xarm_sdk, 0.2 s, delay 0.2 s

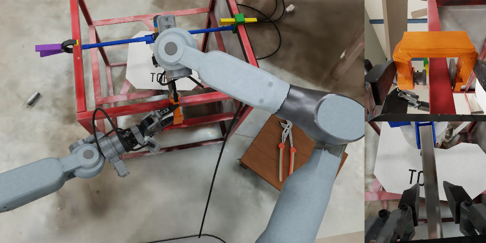R 633 -72 576, 47 3 -88, 6 -100 0, 31. L 446 -83 591, 41 -91 0, 0 0 -100, 82. Camera 170 -26 1297, 32 -9 -94, -14 -99 5
right.set_servo_cartesian([632.8, -71.7, 576.4, -179.9, -28.3, 3.2])
right.set_gripper_position(259)
left.set_servo_cartesian([445.8, -83.4, 590.8, -89.9, 0.2, -156.1])
left.set_gripper_position(687)

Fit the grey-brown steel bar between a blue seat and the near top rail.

right.set_servo_cartesian([627.4, -72.6, 613.5, -180.1, -28.4, 3.2])
right.set_gripper_position(298)
left.set_servo_cartesian([446.0, -83.4, 590.8, -90.0, 0.2, -156.1])
left.set_gripper_position(344)
